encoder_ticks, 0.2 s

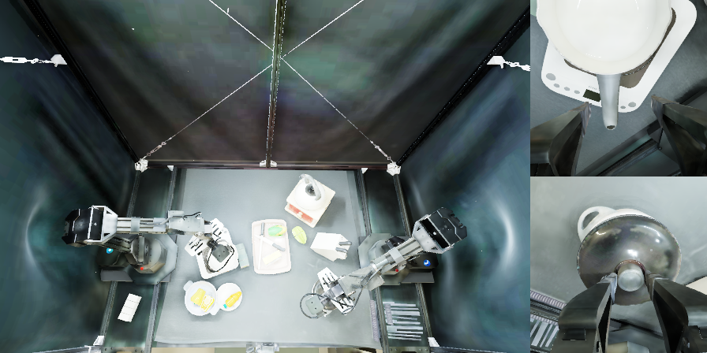R joints 28 -9 34 0 62 -2, -137 -219 108, -1 2 -100, 86 51 0, 26. L joints 8 -16 41 0 66 49, 40 238 109, -1 3 -100, -74 67 2, 58. Camera -248 43 1250, 45 -2 -89, 0 -100 3
2367,1951,2431,2052,2759,2026,26,2141,1871,2519,2050,2795,2609,58

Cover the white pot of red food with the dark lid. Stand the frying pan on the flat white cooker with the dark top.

2367,1966,2456,2052,2725,2025,0,2091,1900,2465,2032,2824,2451,59
